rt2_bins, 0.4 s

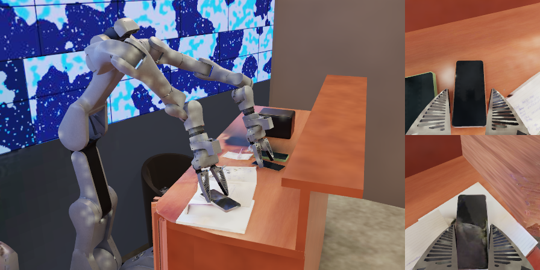R 535 -296 68, 42 -27 -87, -54 -84 0, 74. L 624 186 21, 40 -13 -91, -30 -95 0, 91. Camera 966 -1674 837, -31 89 -34, 94 33 0

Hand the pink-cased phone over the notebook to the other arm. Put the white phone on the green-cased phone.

0 128 128 128 128 128 128 184 128 128 127 128 128 127 149
